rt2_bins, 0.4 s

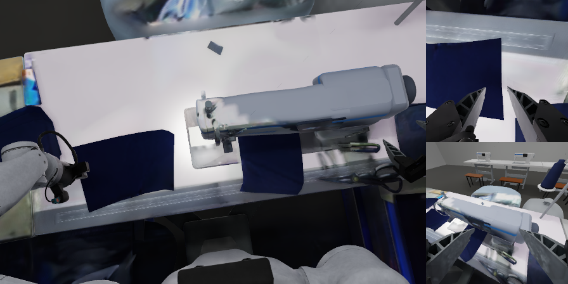R 246 -405 337, 75 30 -60, 35 -94 -2, 82. L 297 361 39, -2 -14 -99, -15 98 -14, 41. Camera 148 3 1108, 18 -3 -98, -14 -99 0

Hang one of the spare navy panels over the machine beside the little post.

0 128 128 128 128 128 128 2 128 128 122 128 128 128 131
